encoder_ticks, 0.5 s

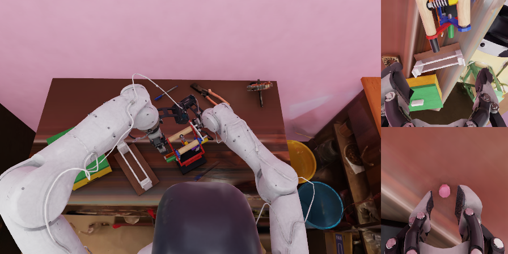R joints -4 -82 0 -42 -9 -5 51, 636 -29 46, 39 33 -86, 64 -76 -1, 34. L joints 120 73 -127 -86 -42 -34 -57, 450 105 273, 5 -17 -98, -94 -33 1, 102. Camera 78 14 1111, 45 -2 -90, -1 -100 1
2001,1120,2049,1572,1946,1990,2625,34,3416,2881,604,1069,1570,1661,1404,102

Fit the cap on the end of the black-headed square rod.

1986,1077,2042,1649,1939,1959,2606,30,3416,2881,604,1069,1570,1661,1404,103
